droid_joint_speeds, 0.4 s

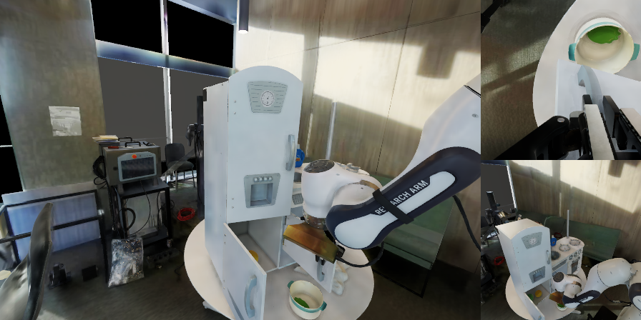R joints 0 -12 11 -152 -28 140 101, 425 27 301, 12 -31 -94, 93 36 0, 16. Camera 44 492 747, 88 -40 -24, -41 -91 3

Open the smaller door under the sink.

[-0.02, 0.00, 0.01, 0.00, -0.01, 0.01, -0.01, 0.59]
